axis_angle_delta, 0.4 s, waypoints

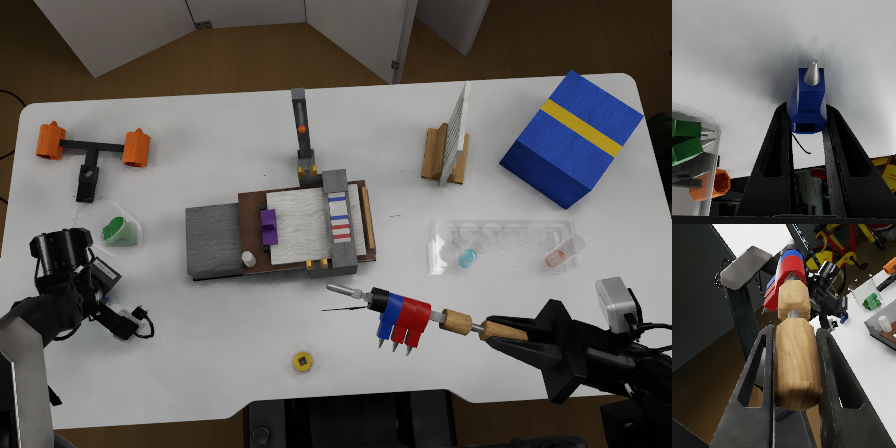R 204 -149 323, 30 93 19, 80 -14 -58, 22. L 347 437 13, 28 31 -91, -74 68 0, 21. Camera 159 29 895, 30 -2 -95, -6 -100 0

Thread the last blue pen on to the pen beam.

right position: 0.0 0.0 0.0; rotation: -0.20 0.84 -0.51 0.3; gripper: 0.0
left position: 0.1 -0.2 1.0; rotation: 0.40 0.21 -0.89 0.7; gripper: 0.0
